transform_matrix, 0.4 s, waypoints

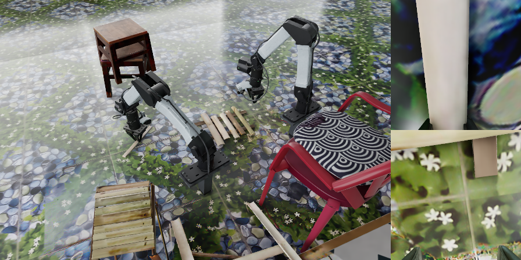R 247 -214 124, -1 -1 -100, 93 -37 -1, 46. L 442 388 14, -4 0 -100, -88 -47 4, 18. Camera -552 726 1049, 59 -41 -70, -58 -81 -1
right matrix: 0.371 0.929 -0.009 0.247 0.929 -0.371 -0.010 -0.214 -0.012 -0.005 -1.000 0.124; gripper: 0.046
left matrix: 0.467 -0.883 -0.042 0.442 -0.884 -0.468 0.001 0.388 -0.021 0.037 -0.999 0.014; gripper: 0.018

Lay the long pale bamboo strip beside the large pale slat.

left matrix: 0.467 -0.884 -0.033 0.443 -0.884 -0.467 0.002 0.388 -0.018 0.028 -0.999 0.045; gripper: 0.013
